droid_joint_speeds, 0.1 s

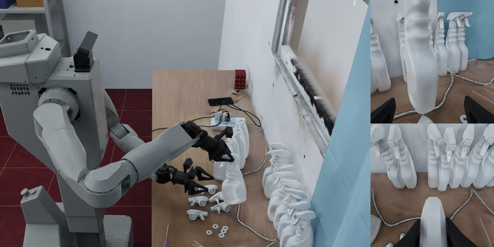R joints -87 -59 90 111 -117 -23 -53, 687 -209 306, 79 5 -62, 7 -100 0, 27. L joints 21 7 -56 -93 18 8 -38, 604 -192 151, 95 -32 4, -32 -95 -3, 75. Torso joints -370. Base. Camera 540 -1578 1404, -2 83 -56, 100 2 0

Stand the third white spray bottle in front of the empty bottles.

[0.00, 0.00, 0.00, 0.00, -0.01, 0.00, 0.00, 1.00, 0.00, -0.07, 0.03, 0.17, -0.12, -0.04, -0.18, 0.15, 0.000, 0.000, 0.000, 0.00]
